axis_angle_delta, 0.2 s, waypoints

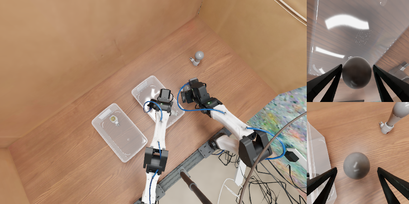R 334 -322 109, 58 -21 -79, -32 -95 1, 93. L 340 -149 35, 2 -20 -98, 49 -85 19, 71. Camera 228 24 1026, 20 -14 -97, -61 -79 -1

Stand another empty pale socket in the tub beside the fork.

right position: 1.1 -0.2 -0.1; rotation: -0.30 -0.63 0.72 1.2; gripper: 9.4
left gripper: 7.2
